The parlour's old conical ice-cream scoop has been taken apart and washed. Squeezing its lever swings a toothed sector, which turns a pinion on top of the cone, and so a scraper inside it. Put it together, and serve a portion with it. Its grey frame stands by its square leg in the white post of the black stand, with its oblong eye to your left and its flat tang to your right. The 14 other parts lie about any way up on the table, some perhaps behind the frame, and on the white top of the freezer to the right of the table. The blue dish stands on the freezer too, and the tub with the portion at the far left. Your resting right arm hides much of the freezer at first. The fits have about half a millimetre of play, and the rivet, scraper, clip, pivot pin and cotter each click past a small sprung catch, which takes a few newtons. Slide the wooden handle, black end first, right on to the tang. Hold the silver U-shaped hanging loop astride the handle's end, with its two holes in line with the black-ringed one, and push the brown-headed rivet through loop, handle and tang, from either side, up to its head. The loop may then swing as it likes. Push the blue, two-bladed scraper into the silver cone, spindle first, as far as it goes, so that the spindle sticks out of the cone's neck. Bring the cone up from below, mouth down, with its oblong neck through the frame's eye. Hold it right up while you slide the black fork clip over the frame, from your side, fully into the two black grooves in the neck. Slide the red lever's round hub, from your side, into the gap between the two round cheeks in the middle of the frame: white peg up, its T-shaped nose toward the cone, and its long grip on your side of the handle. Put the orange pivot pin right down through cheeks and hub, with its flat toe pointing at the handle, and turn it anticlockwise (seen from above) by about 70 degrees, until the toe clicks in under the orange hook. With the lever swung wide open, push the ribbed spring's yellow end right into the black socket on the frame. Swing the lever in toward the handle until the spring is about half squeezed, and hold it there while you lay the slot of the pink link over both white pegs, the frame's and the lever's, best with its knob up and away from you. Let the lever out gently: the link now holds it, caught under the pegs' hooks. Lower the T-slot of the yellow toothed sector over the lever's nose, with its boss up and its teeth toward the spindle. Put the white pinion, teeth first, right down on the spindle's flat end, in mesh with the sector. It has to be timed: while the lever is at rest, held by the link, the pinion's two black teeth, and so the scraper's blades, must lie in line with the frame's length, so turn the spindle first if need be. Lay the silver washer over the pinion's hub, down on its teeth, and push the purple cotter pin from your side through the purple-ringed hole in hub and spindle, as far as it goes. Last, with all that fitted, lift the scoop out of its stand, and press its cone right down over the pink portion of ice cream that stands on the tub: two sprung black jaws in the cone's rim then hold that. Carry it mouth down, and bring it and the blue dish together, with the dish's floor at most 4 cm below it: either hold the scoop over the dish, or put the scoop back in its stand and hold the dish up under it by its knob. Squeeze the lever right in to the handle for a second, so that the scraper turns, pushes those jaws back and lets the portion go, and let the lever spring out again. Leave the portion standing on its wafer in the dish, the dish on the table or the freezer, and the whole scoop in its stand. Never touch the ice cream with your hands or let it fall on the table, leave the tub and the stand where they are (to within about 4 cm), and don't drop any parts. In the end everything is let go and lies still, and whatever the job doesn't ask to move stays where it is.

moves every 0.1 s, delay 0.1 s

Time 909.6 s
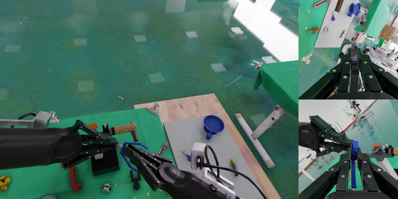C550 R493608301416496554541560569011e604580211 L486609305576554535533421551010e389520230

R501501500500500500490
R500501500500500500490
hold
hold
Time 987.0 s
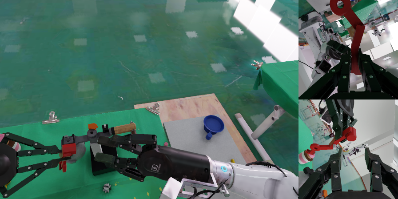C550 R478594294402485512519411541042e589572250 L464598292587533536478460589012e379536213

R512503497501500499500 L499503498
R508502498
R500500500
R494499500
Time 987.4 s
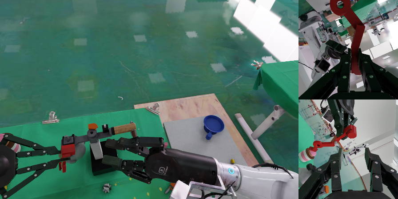C550 R481595293402486512518410541042e590572249 L463599292587533536478460589012e379537213

R492498501
R493497502
R492497502
R494498501
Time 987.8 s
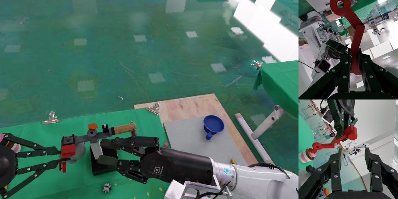C550 R478595293402486512518410541042e590572249 L464599292587533536478460589012e379537213

R497498501
R498498500
R499498500
R499498500
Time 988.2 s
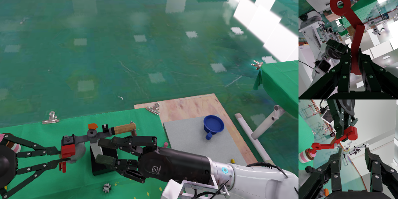C550 R478595293402486512518410541042e590572249 L464599292587533536478460589012e379537213

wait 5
R492498501
R485497502
R487498502501501500500
R489498501
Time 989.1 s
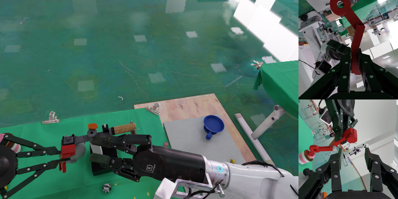C550 R474594294402486512518410540042e590571250 L464599292587533536478460589012e379537213

R491498502
R492498503
R492497503
R494497501
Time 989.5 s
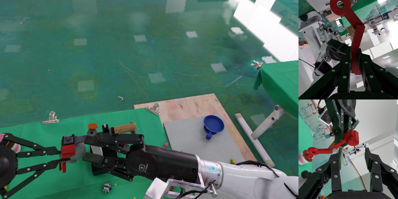C550 R470594294402486512518410540042e589571250 L464599292587533536478460589012e379537213

R495498502
R494498502
R492497502
R495497501500500501468
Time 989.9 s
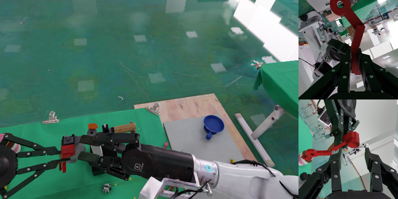C550 R468594294402486512518410540042e589571251 L464599292587533536478460589012e379537213

R498497501500500501468
R500498501500500500477
R500499501500500500494
hold
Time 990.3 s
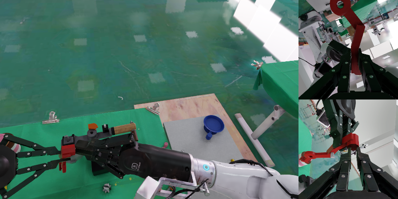C550 R467593294402486512518410540010e588572251 L464599292587533536478460589012e379537213

hold
hold
hold
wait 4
R500500500499500500533
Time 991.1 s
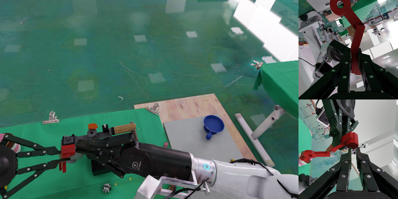C550 R467593295402486512518410539010e588571251 L464599292587533536478460589012e379537213

R500500500499500500533
R500500500500500500524
R501501501500500500507
hold
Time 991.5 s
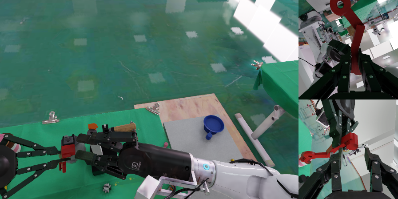C550 R467593295402486512518410540042e588571251 L464599292587533536478460589012e379537213

hold
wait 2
R508501498
R514502498
R517504499
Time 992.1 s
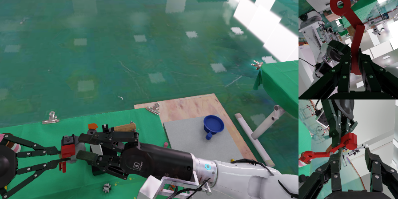C550 R469593294402485512519410540042e588572251 L464599292587533536478460589012e379537213

R511503499
R509503499
R509503499
R510504499
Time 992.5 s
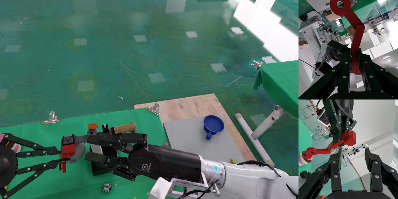C550 R473593294402485512519410540042e589572250 L464599292587533536478460589012e379537213

R509503499
R509503499
R509503499
R507503500
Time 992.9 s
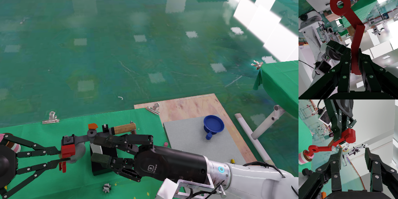C550 R476594293402485512519410540042e590572250 L464599292587533536478460589012e379537213

R504503500
R502502500
R501502499
hold
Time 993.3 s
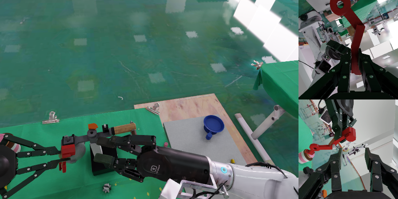C550 R477594294402485512519410540042e590572249 L464599292587533536478460589012e379537213

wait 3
R501497499503496495500 L498501500504493496490
R500493498506492491500 L496502501507487492490
R501487503509492490500 L491506500505484490490
R500488501509491489500 L491502503506484490490
R500490500508491489500 L493501502506484490490
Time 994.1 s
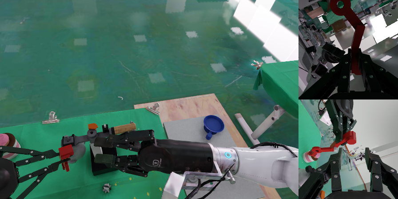C550 R477592292400497501503406535042e592562255 L463599292583519553460454580012e377544200

R500490501509491489500 L493501502505484490490
R496494500506494493500 L495501501502490494490
R493496501503498497500 L497501501500496497490
R492501498 L498498502
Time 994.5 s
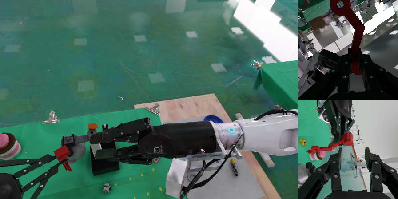C550 R476589292401509491489404526042e592552261 L461600292574508567443455569012e377552192

R492500499
R493500501501500499500
R492499500
R494499501
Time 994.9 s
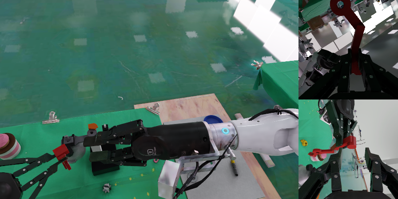C550 R473590291401511491487404525042e592551261 L461600293574507567442455568012e377553191

R498499501
hold
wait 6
R490501499501499500500
R484502498
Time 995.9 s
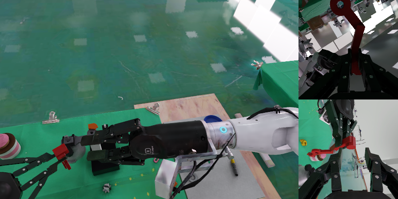C550 R472590291401511491487404525042e592551261 L461600293574507567442455568012e377553191

R486501498
R489501499
R490501499
R490500499
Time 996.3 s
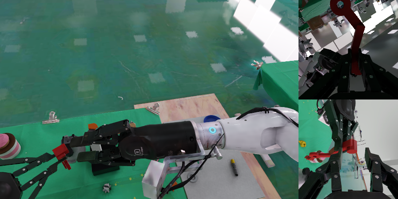C550 R466591290401511490487404524042e590551263 L461600293574507567442455568012e377553191

R492500500
R494500500
R494499500
R493500500
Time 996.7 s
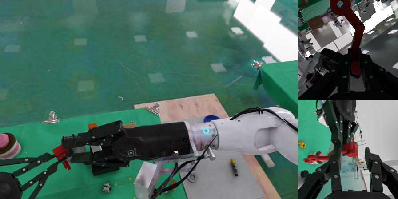C550 R464591290401511490487404524042e589552263 L461600293574507567442455568012e377553191

R492499499
R495499500
R498499500500499500467
R500499501500500500467
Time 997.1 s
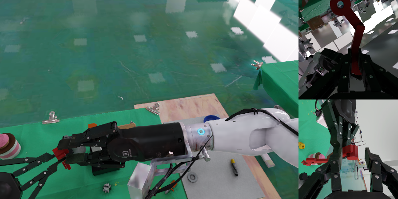C550 R461591290401511490486404524038e588552264 L461600293574507567442455568012e377553191

R500499500500500500477
R500497500500500500487
R500497500500500501487
R500498499500500501487
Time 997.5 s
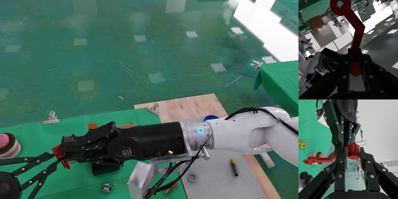C550 R461592290401512490486404524023e588552264 L460599293574507567442455568012e377553191

R499498500
R499498500
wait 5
L500501500500501500514
L500501500500501500510
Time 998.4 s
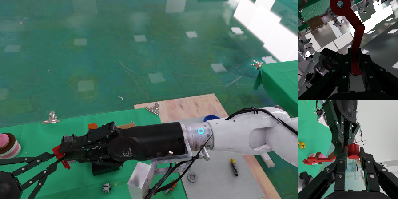C550 R461592290401512490486404524023e588552264 L460599293574507567442455568012e377553191

L501501499500500501508
R501504501
R501504501
R501503502
